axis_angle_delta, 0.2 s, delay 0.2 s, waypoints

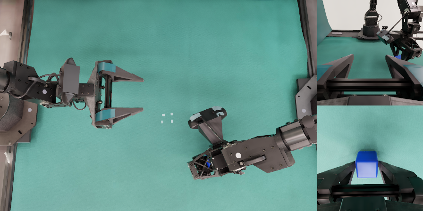R -142 -126 29, -1 1 -100, 37 -93 -1, 39. L 3 67 179, 1 -100 -1, -100 -1 1, 62. Camera -164 14 792, 22 1 -97, 1 -100 -1

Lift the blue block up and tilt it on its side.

right position: 0.3 0.1 1.7; rotation: -0.95 0.17 0.27 0.2; gripper: 0.0
left position: 0.0 0.0 0.0; rotation: -0.24 -0.01 0.97 0.9; gripper: 6.3
